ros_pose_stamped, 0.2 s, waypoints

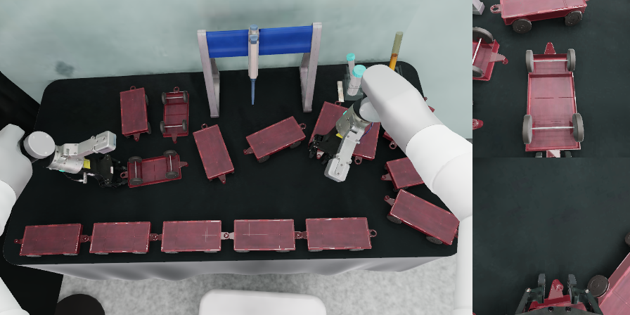R 517 -147 36, -11 33 -94, 34 90 28, 31. L 456 407 17, 11 -48 -87, -98 -21 0, 31. Camera 142 2 886, 39 8 -92, 5 -100 -7
right_pose: {position: {x: 0.5169, y: -0.1469, z: 0.0358}, orientation: {x: -0.160, y: -0.971, z: -0.156, w: 0.084}}
right_gripper: {position: 0.0306}
left_pose: {position: {x: 0.4559, y: 0.4065, z: 0.0170}, orientation: {x: 0.751, y: -0.608, z: 0.201, w: 0.160}}
left_gripper: {position: 0.0312}

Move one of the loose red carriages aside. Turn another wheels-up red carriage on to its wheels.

right_pose: {position: {x: 0.5169, y: -0.1469, z: 0.0358}, orientation: {x: -0.161, y: -0.971, z: -0.156, w: 0.084}}
right_gripper: {position: 0.0272}
left_pose: {position: {x: 0.4557, y: 0.4065, z: 0.0169}, orientation: {x: 0.751, y: -0.608, z: 0.200, w: 0.160}}
left_gripper: {position: 0.0275}
